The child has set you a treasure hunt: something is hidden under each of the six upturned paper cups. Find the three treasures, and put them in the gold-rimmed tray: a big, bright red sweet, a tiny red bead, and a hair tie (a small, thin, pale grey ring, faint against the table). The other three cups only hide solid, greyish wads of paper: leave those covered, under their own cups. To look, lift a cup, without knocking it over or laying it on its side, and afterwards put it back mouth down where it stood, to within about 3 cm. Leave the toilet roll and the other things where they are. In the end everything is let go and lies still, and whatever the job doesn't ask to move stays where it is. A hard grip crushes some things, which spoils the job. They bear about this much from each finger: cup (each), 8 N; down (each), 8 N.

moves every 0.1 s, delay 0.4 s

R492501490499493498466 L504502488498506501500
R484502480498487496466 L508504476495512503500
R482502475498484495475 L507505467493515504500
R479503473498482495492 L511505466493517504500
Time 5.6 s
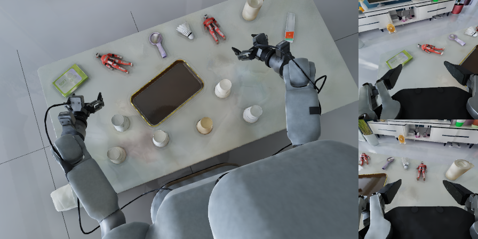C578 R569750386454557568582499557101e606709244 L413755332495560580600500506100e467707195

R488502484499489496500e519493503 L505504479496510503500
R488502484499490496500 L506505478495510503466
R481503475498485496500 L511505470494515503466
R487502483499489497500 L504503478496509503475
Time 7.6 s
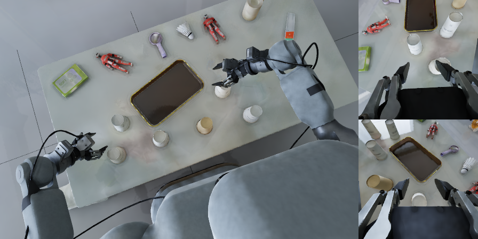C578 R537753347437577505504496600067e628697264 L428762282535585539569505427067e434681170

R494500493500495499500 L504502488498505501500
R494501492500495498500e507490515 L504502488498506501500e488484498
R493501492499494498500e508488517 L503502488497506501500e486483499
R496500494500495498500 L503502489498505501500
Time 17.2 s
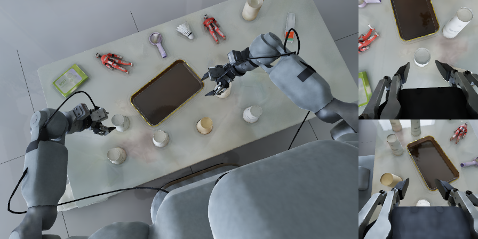C578 R529754336444582487477500597067e632689279 L438770305537591520547500412066e418679202

L498499501500500501495
L498499501500500500495
L499499501500500500495
L500500500500500500495
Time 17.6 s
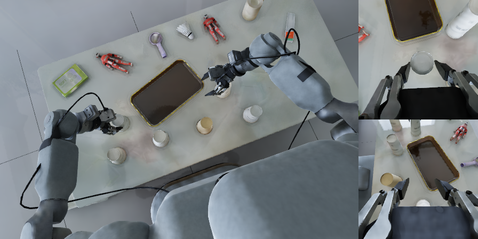C578 R529754336444582487477500597067e632689279 L441777306538590520547500412060e421683205

hold
hold
hold
L498488498500500500508
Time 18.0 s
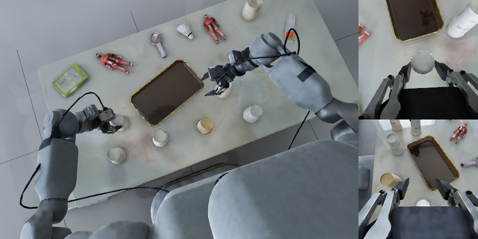C578 R529754336444582487477500597067e632689279 L440777306537591520547500412056e421683205

L496475497
L483465492
L473462487
L463464482
L461466480e480464482
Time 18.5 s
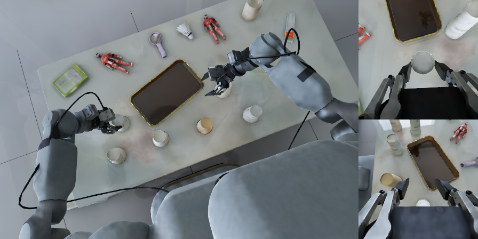C578 R529754336444582487477500597067e632689279 L439773305537591520547500412056e419680203

L459468478e480461483
L458470478
L477483487
L491496495
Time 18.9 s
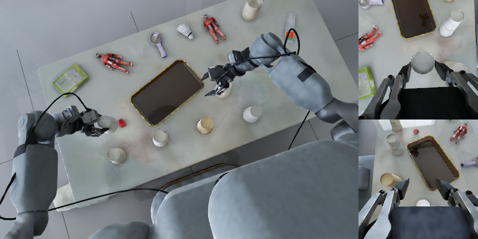C578 R529754336444582487477500597067e632689279 L427757299538590520547500412056e413670197

L502501498
hold
hold
hold
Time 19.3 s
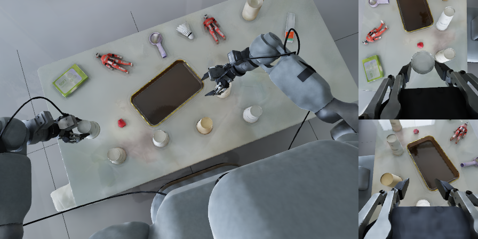C578 R529754336444582487477500597067e632689279 L416750294537591520547500412056e408661193

hold
R488504496500500500491
R476507492500500501492
R466508488499500502494
R466509488
R466509488500500501500e483508504
R465509488500500502500e483508504
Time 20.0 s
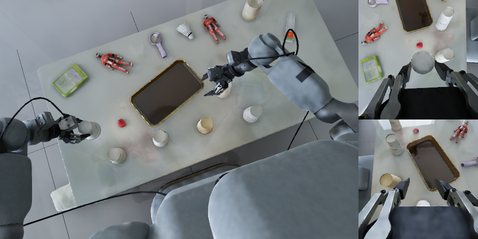C578 R525756334444582487477500597061e629690279 L416750293537591520547500412056e408661193

R466509487
R465509487499499502500
R478505493
R479506494
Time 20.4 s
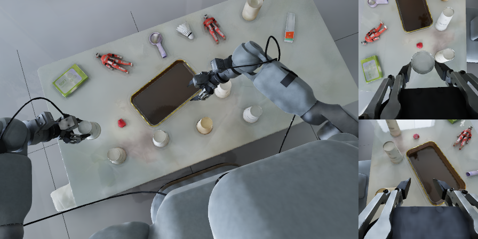C578 R511760330442581487478500598059e622695279 L416750293537591520547500412056e408661193

R472508493500501501500
R463509486
R479506491
R479506493500499501500
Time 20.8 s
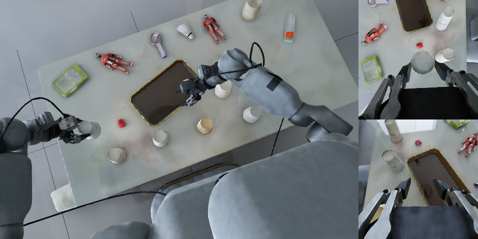C578 R501763327441580486477500597059e615698280 L416750293537591520547500412056e408661193

R472508493500500502500e476510494
R464509487e471511492
R478506491
R481507492
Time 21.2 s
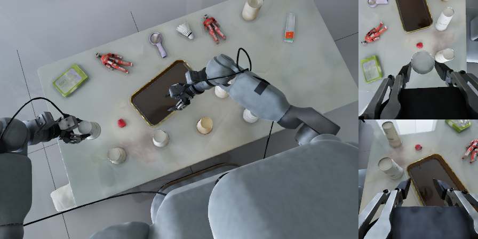C578 R491766323440579486478500597059e607701279 L416750293537591520547500412056e408661193

R473508492500500501500
R464508487
R478506492
R479507493
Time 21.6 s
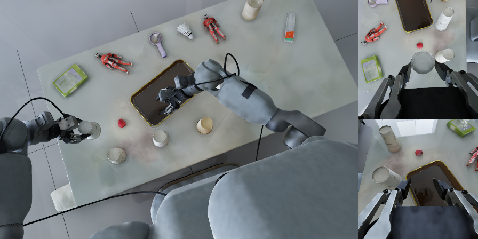C578 R480769320439578486478500597059e599704277 L416750293537591520547500412056e408661193

R472509492
R465509487e476499506
R479506492e488497508
R481509494
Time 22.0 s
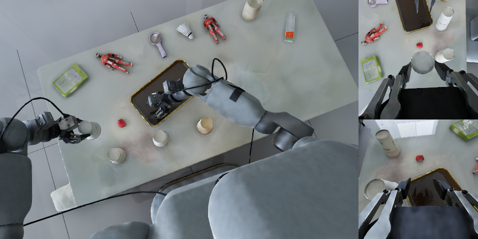C578 R470772316438577486477500597059e591705277 L416750293537591520547500412056e408661193

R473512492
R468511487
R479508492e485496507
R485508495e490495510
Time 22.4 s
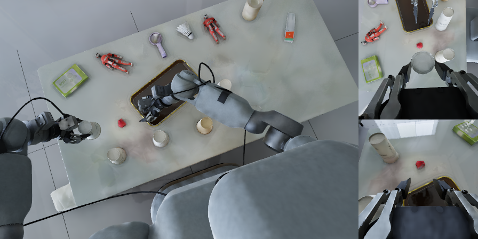C578 R460776313438577486478500597059e583705279 L416750293537591520547500412056e408661193

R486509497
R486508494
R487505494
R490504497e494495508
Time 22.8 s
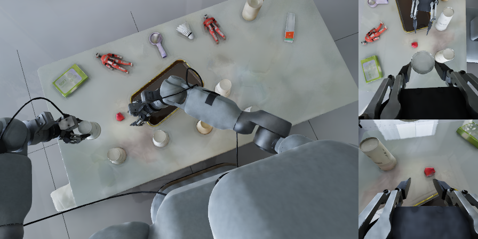C578 R449779310438577485477500597059e576704280 L416750293537591520547500412056e408661193

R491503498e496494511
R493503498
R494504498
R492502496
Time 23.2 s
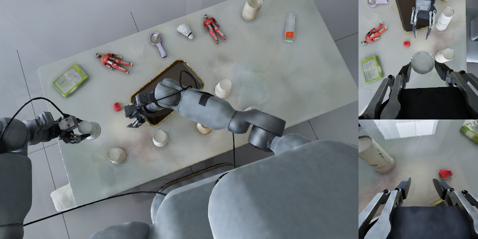C578 R444782307438577485478501597059e572703281 L416750293537591520547500412056e408661193

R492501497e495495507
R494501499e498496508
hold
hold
